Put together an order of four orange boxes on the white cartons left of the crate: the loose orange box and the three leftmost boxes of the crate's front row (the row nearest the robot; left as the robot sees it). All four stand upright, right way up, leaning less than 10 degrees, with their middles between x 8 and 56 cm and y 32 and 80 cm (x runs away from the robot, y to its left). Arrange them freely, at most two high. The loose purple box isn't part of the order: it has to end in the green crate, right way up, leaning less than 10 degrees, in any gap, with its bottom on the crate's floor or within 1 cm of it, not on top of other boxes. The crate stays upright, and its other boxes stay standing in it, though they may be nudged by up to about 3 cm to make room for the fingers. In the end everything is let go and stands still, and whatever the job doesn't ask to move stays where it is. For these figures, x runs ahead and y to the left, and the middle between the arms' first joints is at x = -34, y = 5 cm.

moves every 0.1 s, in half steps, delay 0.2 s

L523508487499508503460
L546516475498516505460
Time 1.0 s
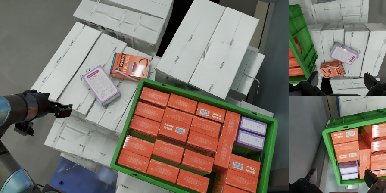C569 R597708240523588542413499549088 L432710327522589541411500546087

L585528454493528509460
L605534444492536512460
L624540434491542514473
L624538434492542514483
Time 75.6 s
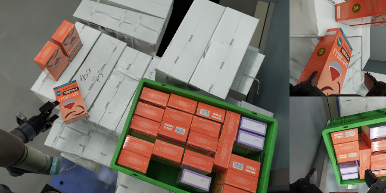C569 R597708240523588542413499549088 L402793346547550573527413542087

L478576487526520483500
L493532494512510491500
L497516497505504496500
hold
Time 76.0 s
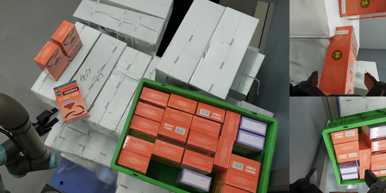C569 R597708240523588542413499549088 L399803344559534573522406526087

hold
hold
hold
L512506515
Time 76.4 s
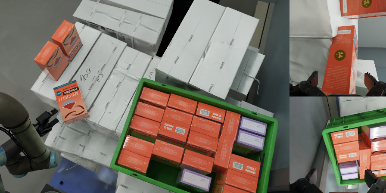C569 R597708240523588542413499549088 L399803344560534573522406526087

L524512527
L529516536
L525514531
L524512527
L523512525
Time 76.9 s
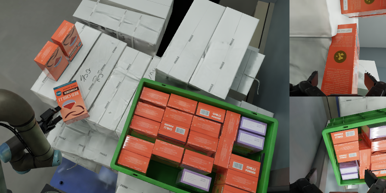C569 R597708240523588542413499549088 L403805349560534573522406526087

L520512524
L520512522
L512508515500500500460
L505504507500500500460
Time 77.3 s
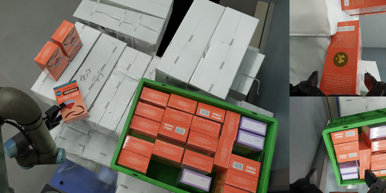C569 R597708240523588542413499549088 L407808354560534573522406526087

L500500500500500500460
L499500498500500500460
L499500498500500500460
L500500500498500501460
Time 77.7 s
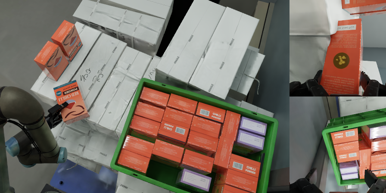C569 R597708240523588542413499549088 L408808354560534573522406526072

hold
hold
hold
hold
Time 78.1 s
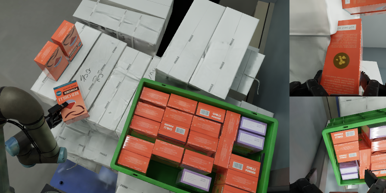C569 R597708240523588542413499549088 L408808354560534572522406527072

L501480504
L506458509499498496490
L507440512495496493490
L508438514492494490462
L502446516481488479465
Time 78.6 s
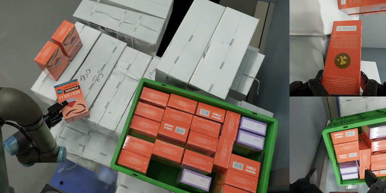C569 R597708240523588542413499549088 L409802356560535573520406528065

L499454520471482470467
L494460524463476461469
L493460526461474460469
L489462528459474456470
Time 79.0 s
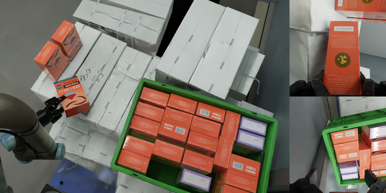C569 R597708240523588542413499549088 L408793359558538573497412548061

L486464529460474458490
L483466533458474459490
L483466534457474461490
L480470536455472462490
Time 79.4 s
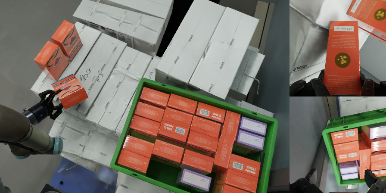C569 R597708240523588542413499549088 L406788365556542571466433566061

L479474534457472461490
L475482534459472460490
L473486530461472460490
L469492525464472456490
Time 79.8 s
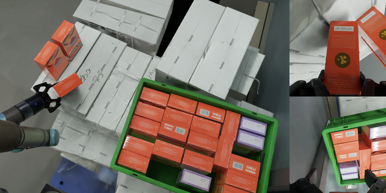C569 R597708240523588542413499549088 L403784370555548569443461573061

L468496521465472456490
L472500517472478462490
L479502512478484470490
L488500507490492485527
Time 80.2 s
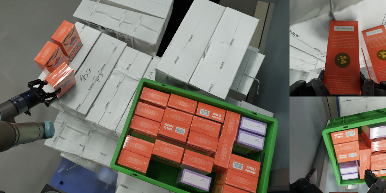C569 R597708240523588542413499549088 L397784375557548567425498566061

L494500502497496493527
L500498500500500500527
L500500500500500500520
L500500500500500500508
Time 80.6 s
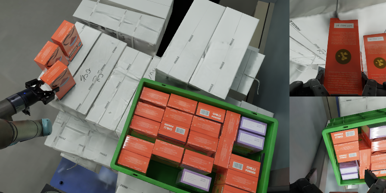C569 R597708240523588542413499549088 L396784375557547567423504564084

hold
hold
hold
hold
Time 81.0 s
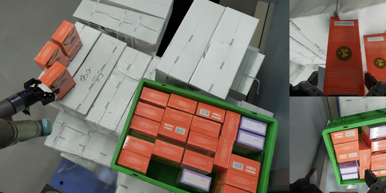C569 R597708240523588542413499549088 L396784375557547567423503563087

L484490481
L469480460
L479466435498506505460
L502462424496512512460
L551458416494524522460
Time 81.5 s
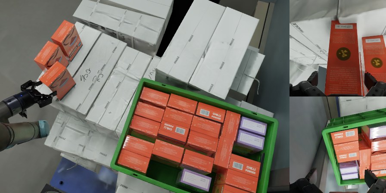C569 R597708240523588542413499549088 L392781369557548566423504564087

L584460413492530529460
L611458411491534532474
L610458409491534532483
L609460412489534532494
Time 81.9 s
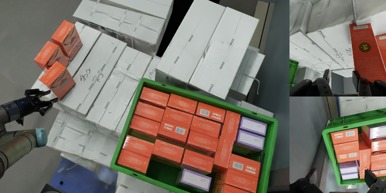C569 R597708240523588542413499549088 L405774353559561553435496576037

L609460412490536534500
L609460412490534534500
L609458410491536532500
L608458413489534532500
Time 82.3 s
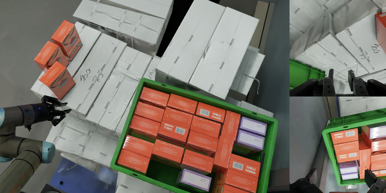C569 R597708240523588542413499549088 L425767336554576535456490589030

L608458413489534532500
L611458411490534534500
L609460410491534532500
L609464410489536532500
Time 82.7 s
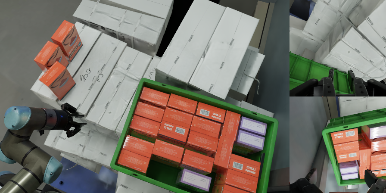C569 R597708240523588542413499549088 L447759318541590517482490598030

L609468410489534532500
L611474411489536532500
L610480409489536532500
L610486409488536535500
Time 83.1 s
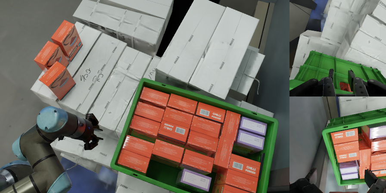C569 R597708240523588542413499549088 L468753301523597503506496600030

L612488409490534534500
L603496417491532532500
L591502426491530527500
L553522455493518516500
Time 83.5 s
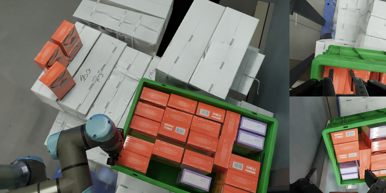C569 R597708240523588542413499549088 L487752285502600493527506596030

L524538480497508508500
L502532499
L503514501
hold
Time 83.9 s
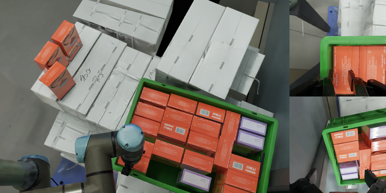C569 R597708240523588542413499549088 L492757281496599491532510594030

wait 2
L501504504
L504510509
L503518507
L500524504
L497522499
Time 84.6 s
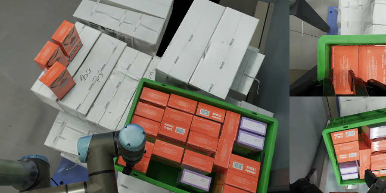C569 R597708240523588542413499549088 L493758282496600491532510594030

L500520500
L500516500
L500512500
L497508499
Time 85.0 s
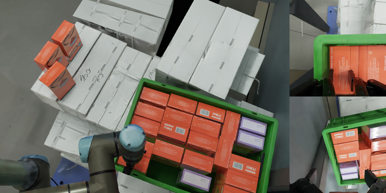C569 R597708240523588542413499549088 L492762282496599491532510594030

L500506500
L500506500
hold
hold
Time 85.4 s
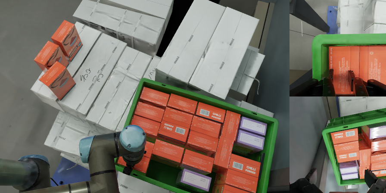C569 R597708240523588542413499549088 L492763282496599491532510594030

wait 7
L500502500
L499504503
L498504505500498500508
L497504508500498500508
L496504506500500500508
L496504506500500500509
